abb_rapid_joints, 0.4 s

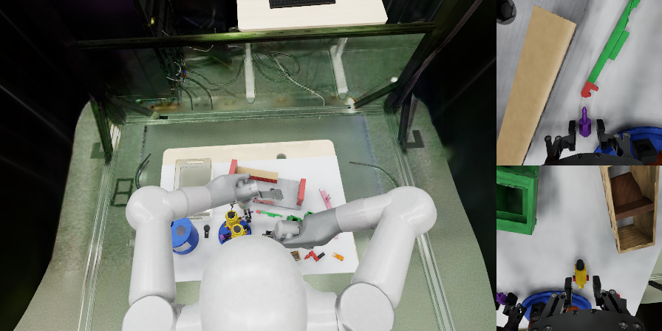R joints 80 35 -126 -114 -113 -41 4, 251 -52 47, 1 26 -96, -100 7 0, 26. L joints -78 5 122 -70 -70 53 -16, 394 16 18, 0 0 -100, -98 -21 1, 27. Camera 30 4 1229, 43 -1 -90, -6 -100 -2
T_ROB_R: MoveAbsJ [80.1,35.3,-125.7,-113.9,-112.5,-41.1,4.2], vmax, fine, tool0;
T_ROB_R: g_MoveTo 26.0;
T_ROB_L: MoveAbsJ [-78.3,5.4,121.6,-69.7,-69.9,53.2,-16.3], vmax, fine, tool0;
T_ROB_L: g_MoveTo 26.9;

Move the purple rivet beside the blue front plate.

T_ROB_R: g_MoveTo 26.9;
T_ROB_L: MoveAbsJ [-78.1,4.9,122.2,-68.8,-70.0,52.7,-16.4], vmax, fine, tool0;
T_ROB_L: g_MoveTo 26.2;
